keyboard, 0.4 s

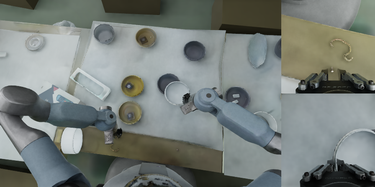R 188 1036 273, -12 97 23, -47 -26 84, 8. L -193 1122 94, 1 98 -18, -100 0 -9, 22. Camera 1132, -5 95 31, 100 5 0

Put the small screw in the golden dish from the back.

R> d24 f9 s50 x8 L> f3 x22
